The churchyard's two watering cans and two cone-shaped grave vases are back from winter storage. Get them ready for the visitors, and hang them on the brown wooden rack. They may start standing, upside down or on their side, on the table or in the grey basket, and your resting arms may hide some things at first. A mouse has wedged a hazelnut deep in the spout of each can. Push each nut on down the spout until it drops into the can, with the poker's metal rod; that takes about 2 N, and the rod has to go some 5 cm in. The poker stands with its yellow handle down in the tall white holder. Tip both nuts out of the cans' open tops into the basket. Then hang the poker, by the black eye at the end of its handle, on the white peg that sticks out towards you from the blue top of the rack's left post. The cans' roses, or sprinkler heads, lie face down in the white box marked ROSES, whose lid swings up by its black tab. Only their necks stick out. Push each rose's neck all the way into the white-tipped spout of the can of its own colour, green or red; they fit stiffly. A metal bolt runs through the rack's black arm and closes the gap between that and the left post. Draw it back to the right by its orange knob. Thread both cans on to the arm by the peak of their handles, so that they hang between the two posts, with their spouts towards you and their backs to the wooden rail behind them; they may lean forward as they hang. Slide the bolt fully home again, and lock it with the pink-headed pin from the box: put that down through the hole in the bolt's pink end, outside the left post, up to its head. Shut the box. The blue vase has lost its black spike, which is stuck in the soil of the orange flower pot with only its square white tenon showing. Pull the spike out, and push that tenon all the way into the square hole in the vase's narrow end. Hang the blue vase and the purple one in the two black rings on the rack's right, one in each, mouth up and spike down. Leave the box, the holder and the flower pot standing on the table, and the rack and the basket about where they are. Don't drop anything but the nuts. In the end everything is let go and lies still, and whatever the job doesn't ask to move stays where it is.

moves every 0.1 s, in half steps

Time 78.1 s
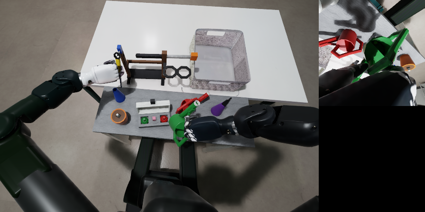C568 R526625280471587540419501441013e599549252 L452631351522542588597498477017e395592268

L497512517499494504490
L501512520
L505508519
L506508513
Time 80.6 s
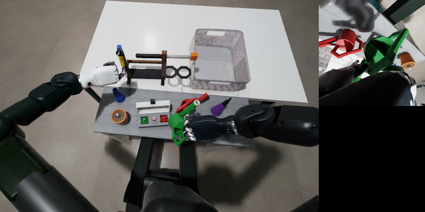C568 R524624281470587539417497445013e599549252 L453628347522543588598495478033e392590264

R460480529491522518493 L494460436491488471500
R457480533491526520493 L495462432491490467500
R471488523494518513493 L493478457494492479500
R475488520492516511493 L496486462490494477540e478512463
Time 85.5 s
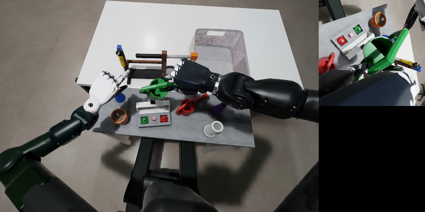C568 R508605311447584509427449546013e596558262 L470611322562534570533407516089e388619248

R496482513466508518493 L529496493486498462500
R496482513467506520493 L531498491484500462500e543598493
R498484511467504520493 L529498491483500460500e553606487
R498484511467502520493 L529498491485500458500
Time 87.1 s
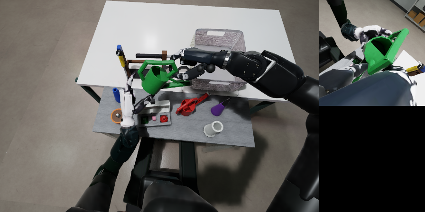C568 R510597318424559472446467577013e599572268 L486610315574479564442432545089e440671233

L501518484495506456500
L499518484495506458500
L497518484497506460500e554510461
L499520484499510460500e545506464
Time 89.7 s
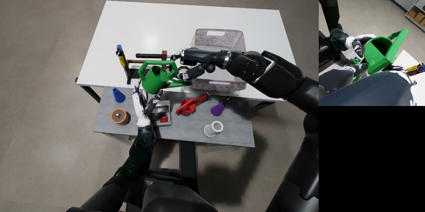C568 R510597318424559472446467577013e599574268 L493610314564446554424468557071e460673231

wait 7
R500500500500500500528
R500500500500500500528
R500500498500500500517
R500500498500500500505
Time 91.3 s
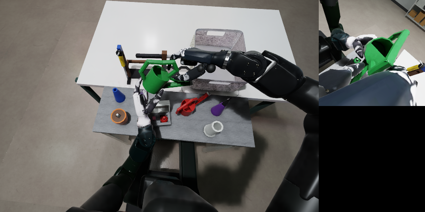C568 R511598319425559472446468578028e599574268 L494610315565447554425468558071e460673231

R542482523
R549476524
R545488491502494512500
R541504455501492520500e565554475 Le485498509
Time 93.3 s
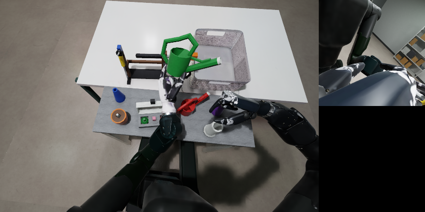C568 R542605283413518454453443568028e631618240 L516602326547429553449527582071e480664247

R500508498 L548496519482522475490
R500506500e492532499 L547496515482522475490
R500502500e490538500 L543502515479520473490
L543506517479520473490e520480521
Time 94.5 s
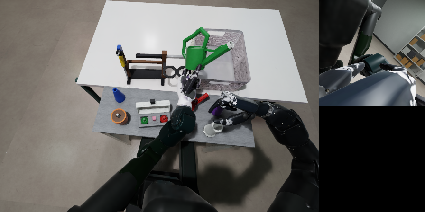C568 R542606283413518454453444568028e627629240 L533605333538431562489563577071e488657254

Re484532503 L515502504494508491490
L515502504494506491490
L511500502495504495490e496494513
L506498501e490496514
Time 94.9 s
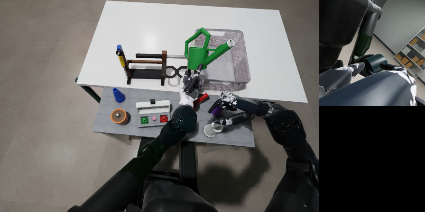C568 R542606283413517454453444568028e625633241 L535606334537432563495566575071e489657254

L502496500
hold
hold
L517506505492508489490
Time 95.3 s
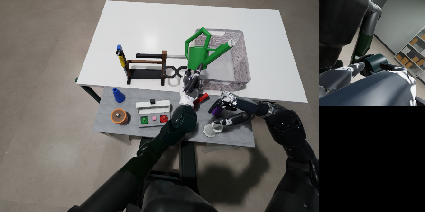C568 R542606283413517454453444568028e625633241 L536606334537432563496567574071e488656255

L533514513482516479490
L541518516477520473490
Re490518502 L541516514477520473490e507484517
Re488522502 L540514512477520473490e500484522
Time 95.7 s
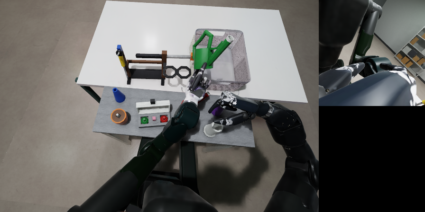C568 R542606283413518454453444568028e624634241 L543611336534437569519577561071e491654256

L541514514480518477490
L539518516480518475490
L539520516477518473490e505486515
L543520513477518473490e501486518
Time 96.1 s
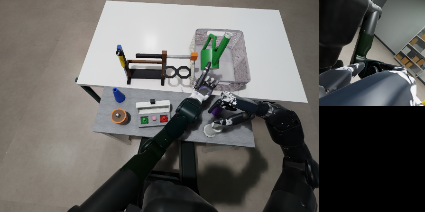C568 R542606283413517454453444568028e623635241 L551615339533443575541580544071e492652259

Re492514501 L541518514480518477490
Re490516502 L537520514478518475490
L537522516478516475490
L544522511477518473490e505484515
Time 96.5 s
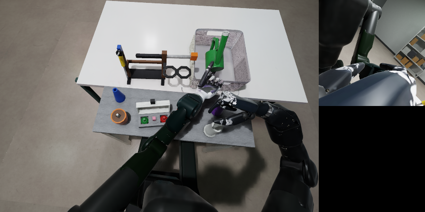C568 R542606283413517454453444568028e622637242 L559621341533450580559577524071e493650261

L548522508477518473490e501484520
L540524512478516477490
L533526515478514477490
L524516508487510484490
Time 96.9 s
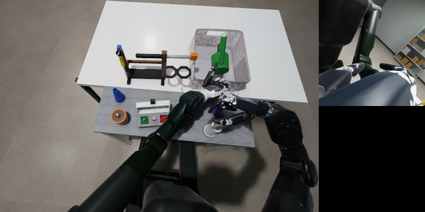C568 R542606283413517454453444568028e622637242 L566626344534458584572569506071e494647263

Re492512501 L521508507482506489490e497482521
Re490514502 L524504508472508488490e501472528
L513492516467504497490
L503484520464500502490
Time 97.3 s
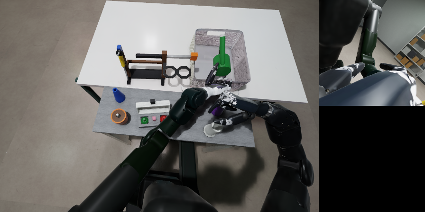C568 R542606283413517454453444568028e621639242 L569629345535476591575565488071e495642267

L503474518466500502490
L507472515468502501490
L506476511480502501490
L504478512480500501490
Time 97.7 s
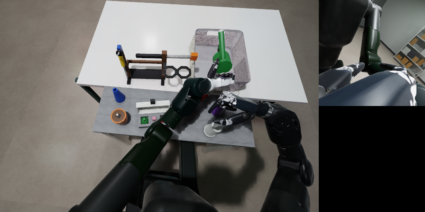C568 R542606283413517454453444568028e621639242 L569626348535493593574563476071e498634272

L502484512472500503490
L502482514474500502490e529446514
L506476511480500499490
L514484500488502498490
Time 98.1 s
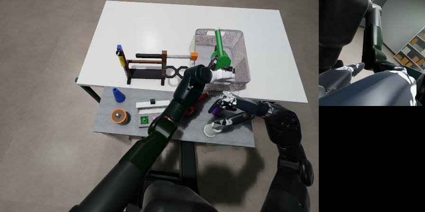C568 R542606283413517454453444568028e621639242 L568625351534512593573559465071e502625275

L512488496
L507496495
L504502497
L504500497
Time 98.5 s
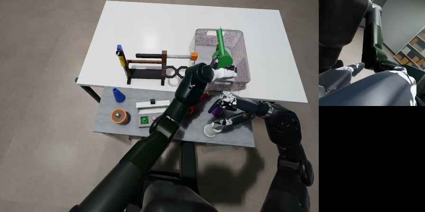C568 R542606283413517454453444568029e621639242 L569624350535513593573558465071e504623275

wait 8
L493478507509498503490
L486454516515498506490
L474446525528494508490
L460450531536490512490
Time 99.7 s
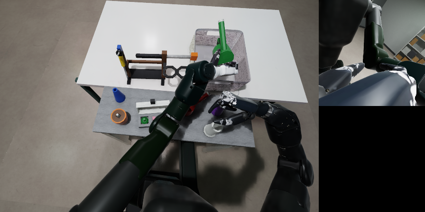C568 R542606283413517454453444568029e621639242 L567616353533503595571565474071e503623275

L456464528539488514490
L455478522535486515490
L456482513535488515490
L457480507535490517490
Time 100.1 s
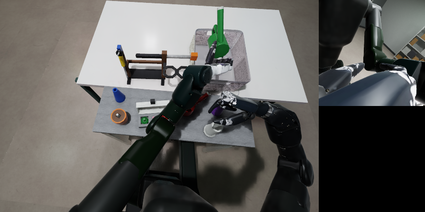C568 R542606283413517454453444568029e621639242 L559610356526482595565576497071e500627276

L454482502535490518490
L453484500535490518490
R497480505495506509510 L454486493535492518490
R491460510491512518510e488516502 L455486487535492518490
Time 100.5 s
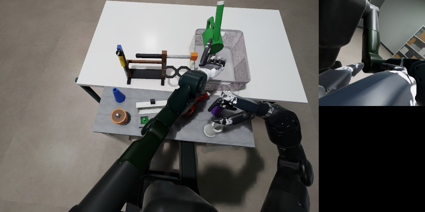C568 R541605283412516456455444570032e621639242 L553605355524464590556581517071e495632275

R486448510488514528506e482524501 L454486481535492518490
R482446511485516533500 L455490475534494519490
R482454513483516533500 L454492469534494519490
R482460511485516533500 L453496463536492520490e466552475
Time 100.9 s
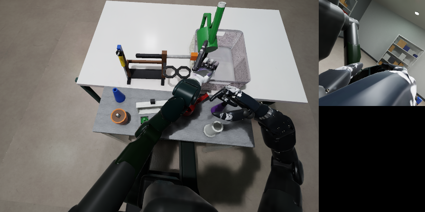C568 R539593287406490468479444580035e617644242 L544600349526444579542580543071e487641273

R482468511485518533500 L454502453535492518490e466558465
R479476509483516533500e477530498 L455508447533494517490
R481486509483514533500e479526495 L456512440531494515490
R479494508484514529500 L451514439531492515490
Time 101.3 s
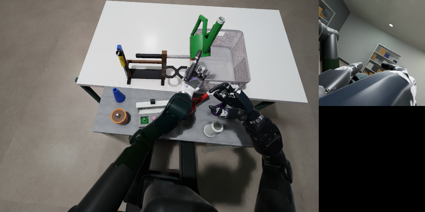C568 R536588290407466484502451587035e612650242 L535599338529430565530571564071e480650267

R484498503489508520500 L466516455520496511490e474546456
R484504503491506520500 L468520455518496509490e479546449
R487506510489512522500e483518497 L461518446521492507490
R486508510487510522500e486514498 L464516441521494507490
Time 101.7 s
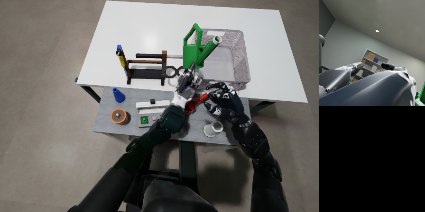C568 R534589293411454493515458590035e607655242 L530599330530423555524563574071e476658260

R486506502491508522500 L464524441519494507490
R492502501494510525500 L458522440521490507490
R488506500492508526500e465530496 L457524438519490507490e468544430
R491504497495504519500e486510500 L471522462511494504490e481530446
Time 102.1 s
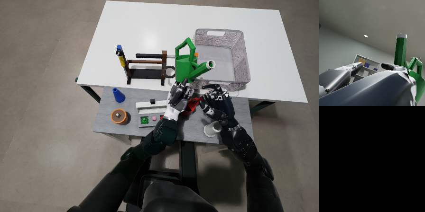C568 R531592295418443504527468591035e601660241 L522601318531416544516551585071e469665251

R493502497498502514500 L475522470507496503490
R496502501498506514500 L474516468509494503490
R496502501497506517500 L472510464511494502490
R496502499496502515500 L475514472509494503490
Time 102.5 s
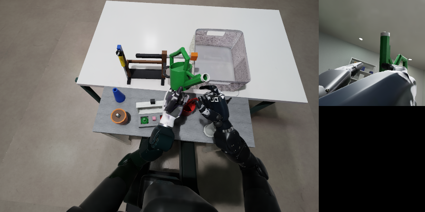C568 R529594295423437509533473591035e597663241 L517603312531414540511545589071e466669244

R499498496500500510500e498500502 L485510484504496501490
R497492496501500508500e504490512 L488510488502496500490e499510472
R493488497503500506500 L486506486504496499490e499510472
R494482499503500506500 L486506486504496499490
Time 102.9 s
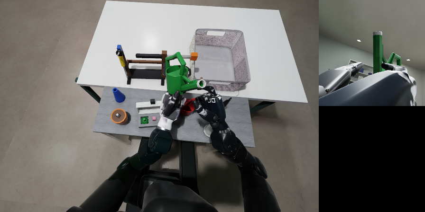C568 R528594296425435511534475591035e596663242 L515604309530413538508542590071e465670240

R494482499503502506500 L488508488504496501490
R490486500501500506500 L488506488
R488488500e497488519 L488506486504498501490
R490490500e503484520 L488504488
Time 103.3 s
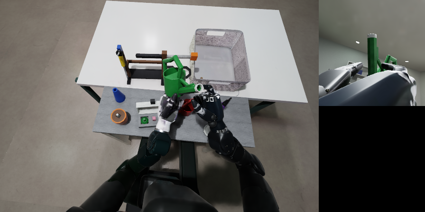C568 R526593296426434511535476590035e594662244 L513605308530412537506540591071e464671237

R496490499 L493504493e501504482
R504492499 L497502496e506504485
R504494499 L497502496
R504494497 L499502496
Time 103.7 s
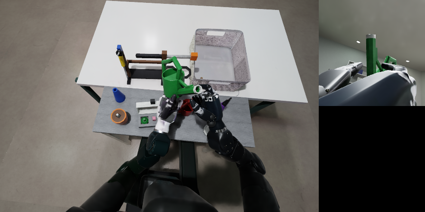C568 R525592296426434511535476590035e594661245 L512605307530412537506540592071e464672235

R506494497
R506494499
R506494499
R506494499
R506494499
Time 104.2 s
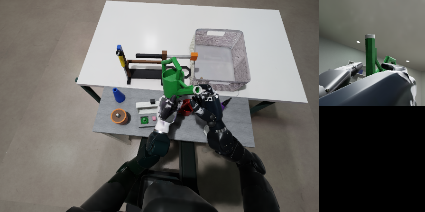C568 R525592296426434511535476591035e594661245 L512605307530412536506540592071e464672235

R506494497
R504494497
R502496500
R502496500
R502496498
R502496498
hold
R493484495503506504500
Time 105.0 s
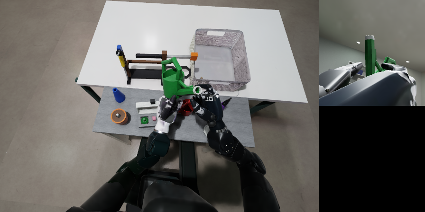C568 R526591296427433512536476590035e594661246 L512605307530412536506540592071e463672235

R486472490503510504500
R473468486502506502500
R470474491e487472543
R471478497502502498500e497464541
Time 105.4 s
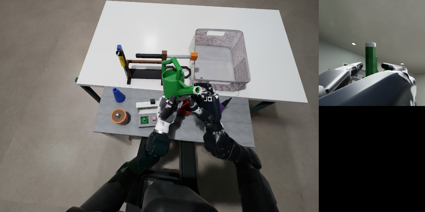C568 R523587295429431515541477588035e590659251 L512605307530412536506540592071e463672235

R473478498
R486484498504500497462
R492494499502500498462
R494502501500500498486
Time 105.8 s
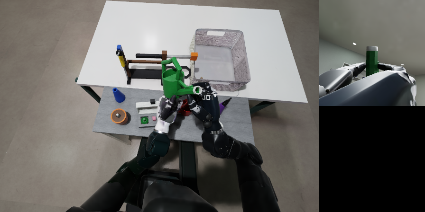C568 R521584294429431514541475588020e590655255 L512605307530412536506540592072e464672235

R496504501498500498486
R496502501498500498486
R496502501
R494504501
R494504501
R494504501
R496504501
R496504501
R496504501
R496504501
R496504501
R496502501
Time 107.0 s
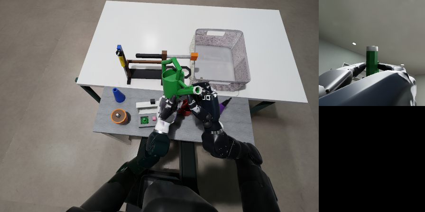C568 R521584294429431514541475588020e590655255 L512605307530412536506540592071e464672235

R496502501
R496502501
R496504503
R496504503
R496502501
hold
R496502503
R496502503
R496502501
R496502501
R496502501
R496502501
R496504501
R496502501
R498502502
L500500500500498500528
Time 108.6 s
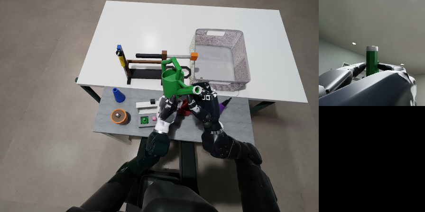C568 R521584294429431514541475588020e589655255 L512605307530412536506540592072e464672235

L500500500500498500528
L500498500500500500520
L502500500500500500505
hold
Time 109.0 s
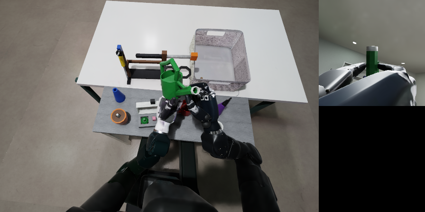C568 R520584294428432514540476588020e589655255 L512605307530412536505539592089e463672234

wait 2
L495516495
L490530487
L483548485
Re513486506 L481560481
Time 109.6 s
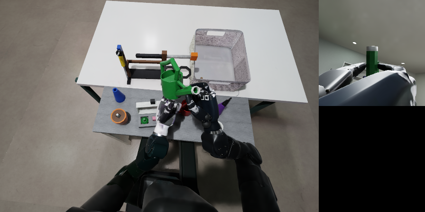C568 R520585294428432514541476588020e590655255 L510610304529411534506538592089e461673230

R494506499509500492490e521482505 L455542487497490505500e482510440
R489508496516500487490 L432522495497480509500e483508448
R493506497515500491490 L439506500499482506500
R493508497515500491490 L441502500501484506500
